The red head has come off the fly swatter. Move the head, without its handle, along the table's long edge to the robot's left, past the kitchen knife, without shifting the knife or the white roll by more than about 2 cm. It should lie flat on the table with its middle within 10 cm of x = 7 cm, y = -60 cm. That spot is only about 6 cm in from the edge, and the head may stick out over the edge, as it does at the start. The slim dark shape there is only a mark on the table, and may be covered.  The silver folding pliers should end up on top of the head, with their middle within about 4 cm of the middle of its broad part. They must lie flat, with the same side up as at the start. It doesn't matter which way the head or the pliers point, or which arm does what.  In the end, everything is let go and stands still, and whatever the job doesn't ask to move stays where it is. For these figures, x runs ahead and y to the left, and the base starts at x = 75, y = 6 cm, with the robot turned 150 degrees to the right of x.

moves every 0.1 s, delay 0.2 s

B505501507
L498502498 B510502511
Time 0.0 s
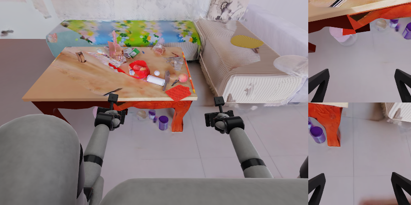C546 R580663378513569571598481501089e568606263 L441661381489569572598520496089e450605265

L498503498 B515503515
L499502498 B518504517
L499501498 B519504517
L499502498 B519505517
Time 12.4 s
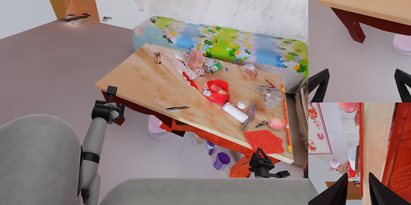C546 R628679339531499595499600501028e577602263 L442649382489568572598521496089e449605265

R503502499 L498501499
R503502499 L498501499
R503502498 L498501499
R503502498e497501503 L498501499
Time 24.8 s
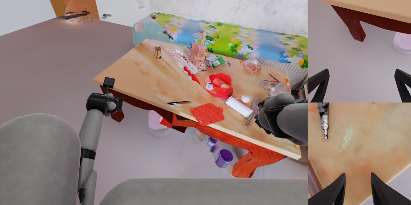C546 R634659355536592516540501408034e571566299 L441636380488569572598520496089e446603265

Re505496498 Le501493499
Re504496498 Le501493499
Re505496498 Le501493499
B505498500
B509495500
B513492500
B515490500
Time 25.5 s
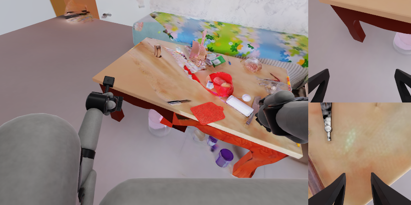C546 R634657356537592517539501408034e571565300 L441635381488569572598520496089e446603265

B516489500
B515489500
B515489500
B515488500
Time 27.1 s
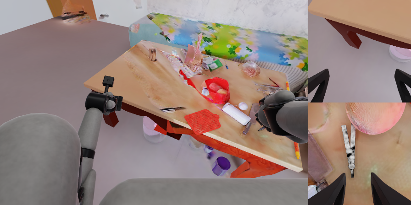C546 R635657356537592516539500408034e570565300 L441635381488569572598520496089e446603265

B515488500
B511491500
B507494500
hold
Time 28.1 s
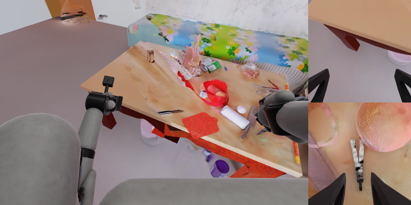C546 R634657357537591517540501408034e571566300 L441635381488569572598520496089e446604265

R507515498500499501500
R504516499 L500502502
R504511499 L500502501
R504510497
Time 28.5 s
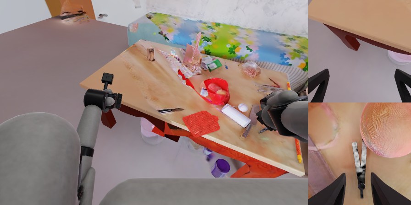C546 R636656358537591518542501409034e573565300 L441631381488569571598520496089e445603266

R502512498
R501510499
R500509499
R499508499
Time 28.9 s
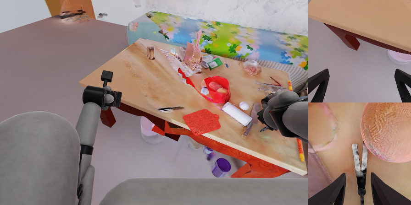C546 R637656358536592518542501409034e574564299 L441628380488569571598520497089e445602266

R500506499
R501506498
R501506497
R501505498
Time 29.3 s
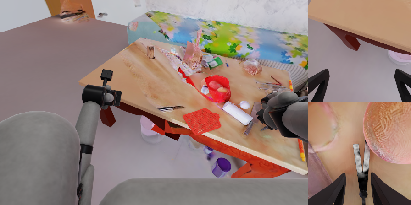C546 R636656358536591518543501410034e573565299 L441627381488569571598521497089e445602267

R498504501 L501504499
R498503500 L501503499
R499502500 L501502499
R499502499
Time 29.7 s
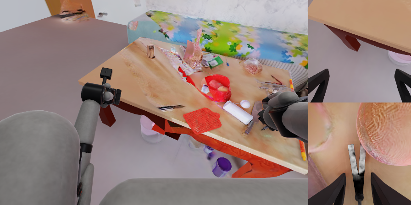C546 R637656357536592517542501409034e573565299 L441625381488569572598521497089e445602267

R499502500 L501502500
R498503500 L500502500
R499502500 L500503500
L500503499
L501503499
L501503499
L501503500
L501502500
R499502500500499500467 L501503500
R500502500500499500467 L501503499
R499502500500499500482 L500503499
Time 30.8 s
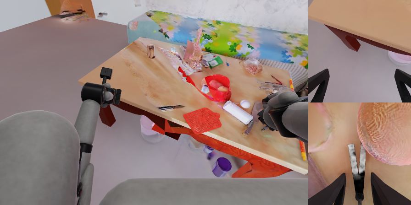C546 R637656357536592517542500409026e573565299 L441625381488569572598521497089e445602267

R499502500500500500486 L501503500
R498502501500500501486 L501503500
R499502501500500501486 L501503499
R497499499500498500490 L501503499
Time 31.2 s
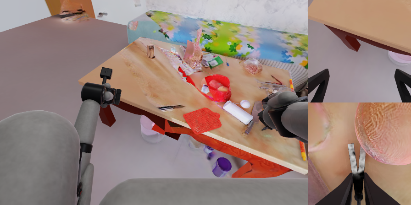C546 R637656357536592517542500409015e573565300 L441625381488569572598521497089e445602267

R494496497500497500490 L500503499
R481489496501494500490 L500502500
R470484495502491501490 L501502500
R465484490501491501490 L501503500
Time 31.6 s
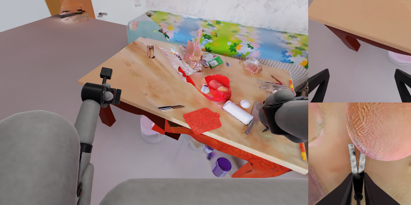C546 R637654354536592516544498410015e567565301 L441625381488569572598521497089e445602267

R465488486501491502490 L501503499
R468491482501492502490 L501503499
R465496485501492501490 L501503500
R460499491500491501490 L501502500
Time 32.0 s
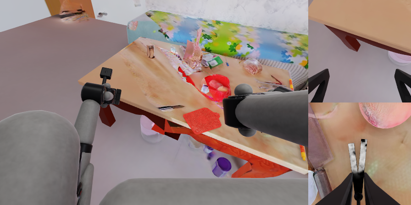C546 R626647348535591522555500416015e544564304 L441625381488569572598521497089e445602267

R458503494500490502490 L501503499
R460504498500490501490 L501503499
R462504499500490500490 L501503500
R458505501500490501490 L501502500
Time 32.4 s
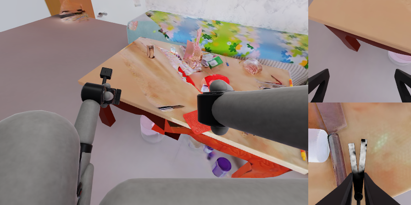C546 R613644344532591526564500423015e529560302 L441625381488569572598521497089e445602267

R471501504501493502490 L501503500
R477489523504492500490 L501503499
R477489524503490498490 L501503499
R465500515500489500490 L501503500
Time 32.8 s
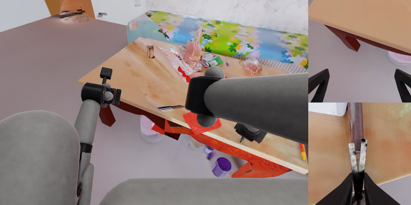C546 R598648342526592528572500430015e522551301 L441625381488569572598521497089e445602267

R478501510501493500490 L501502500
R481498514501494499490 L501503500
R477497522501491499490 L501503499
R468500525501489500490 L501503499
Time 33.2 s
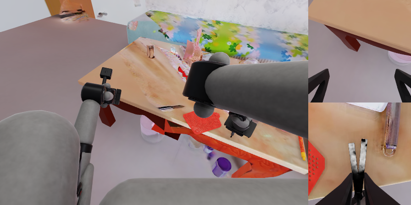C546 R588648347523592531579501439015e521544300 L441625381488569572598521497089e445602267

R479501515501493499490 L501503500
R480501514500493500490 L501502500
R475501518500491499490 L501503500
R467502522501489500490 L501503499
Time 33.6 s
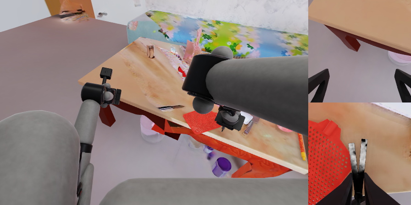C546 R579647354520592534585501448015e520541300 L441625381488569572598521497089e445602267

R478501515501493500490 L501503499
R483502512500494499490 L501503500
R482504513500494499490 L501502500
R479505514501494500490 L501503499
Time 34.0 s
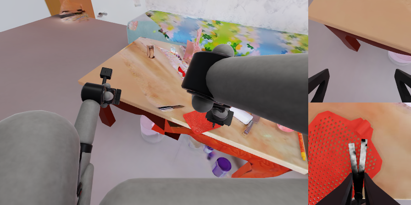C546 R569648360517592536590501457015e520540299 L441625381488569572598521497089e445602267

R484505509500495500490 L501503499
R489505505499496500490 L501503500
R492507504499497500490 L501502500
R494508503 L501503500
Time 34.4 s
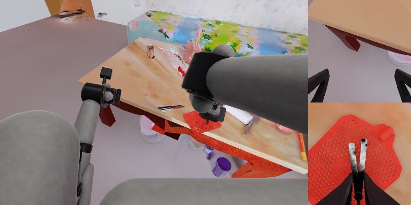C546 R563648365514591539593501463015e520540300 L441625381488569572598521497089e445602267

R494509501 L501503499
R497508501 L501503499
R499507502 L501503500
R499506502501499500490 L500502500
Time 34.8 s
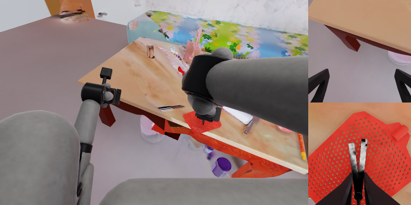C546 R559651366513592538594501466015e520542300 L441625381488569572598521497089e445602267

R500506500 L501503500
R500506500 L501503499
R500505501 L501503499
R500503502 L501503500
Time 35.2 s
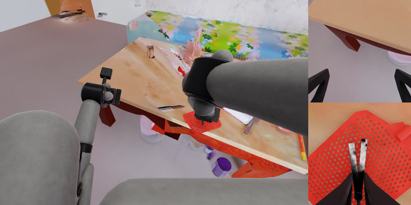C546 R559652367513591538594501466015e521543300 L441625381488569572598521497089e445602267

R501502501 L501502500
R501501501 L501503500
R501501501 L501503499
R501502501 L501503499
R501502501 L501503500
R501502501 L501502500
R501501501 L501503500
L501503499
L501503499
L501503500
L501502500
L501503499
R501502500500500500526 L501503499
R501502500500500500526 L501503500
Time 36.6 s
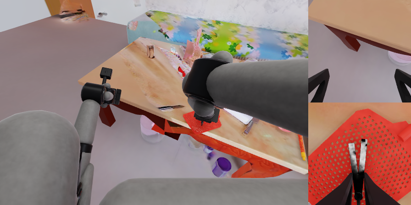C546 R558653367513591538594501467015e521543300 L441625381488569572598521497089e445602267

R500502500500500500521 L501502500
R499502500 L501503500
R499502500 L501503499
R499502499 L501503499
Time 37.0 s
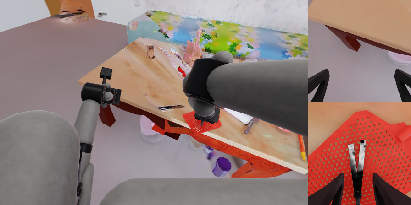C546 R559653367513591539594501467039e521543300 L441625381488569572598521497089e445602267

R499502499 L501503500
R499495501499500500510 L501502500
R500488504499500500510 L501503500
R501475508500500500507 L501503499
R503461515 L501503499
R502465514 L501503500
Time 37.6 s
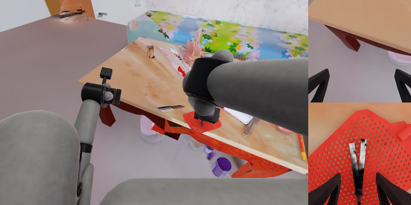C546 R559651367513592537594501466048e521542300 L441625381488569572598521497089e445602267

R498475511 L501502500
R496490503 L501503500
R496499498 L501503499
R497502497 L501503499
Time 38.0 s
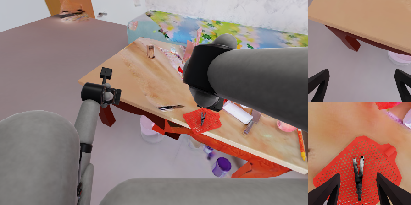C546 R561638373514591540594500465049e520537300 L441625381488569572598521497089e445602267

R497502497 L501503500
R497502498 L501502500
R496502498 L501503500
R497502497 L501503499
R497502497 L501503499
R497503497 L501503499
R496503497 L501502500
R496502498 L501502500
R496502498 L500502500
R496502498 L501503500
R496502498 L501503500
R496502498 L501502500
R497503498 L501502500
R498502499 L500503499
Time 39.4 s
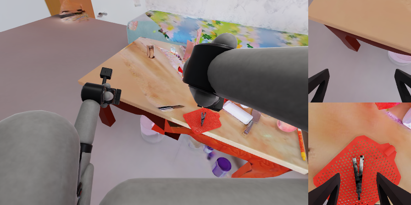C546 R561638373514591539594500466049e520536300 L441625381488569572598521497089e445602267

L500503499
R499502499 L501503500
L501502500
L501502500
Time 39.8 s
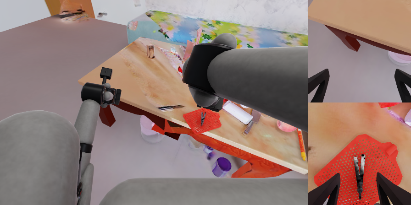C546 R560638373514591539594500466049e519536299 L441625381488569572598521497089e445602267

L501502500
L500503500
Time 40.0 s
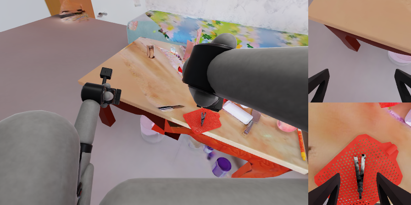C546 R560638373514591539594500466049e519536299 L441625381488569572598521497089e445602267

done
